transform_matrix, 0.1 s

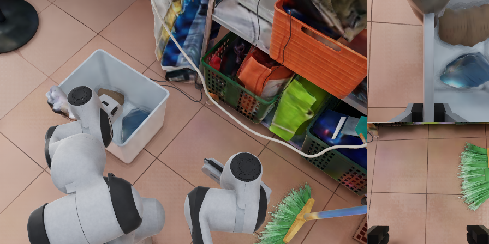R 271 62 331, 12 9 -99, 4 -100 -9, 78. L 193 519 223, 8 0 -100, 100 4 8, 9. Camera -110 -65 1457, 36 29 -88, 62 -78 0
right matrix: 0.992 0.038 0.119 0.271 0.028 -0.996 0.089 0.062 0.122 -0.085 -0.989 0.331; gripper: 0.078
left matrix: -0.044 0.996 0.079 0.193 0.999 0.044 -0.002 0.519 -0.005 0.079 -0.997 0.223; gripper: 0.009

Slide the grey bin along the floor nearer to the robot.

right matrix: 0.992 0.038 0.119 0.271 0.028 -0.996 0.089 0.062 0.122 -0.085 -0.989 0.330
left matrix: -0.045 0.996 0.080 0.193 0.999 0.045 -0.001 0.519 -0.004 0.080 -0.997 0.224; gripper: 0.049
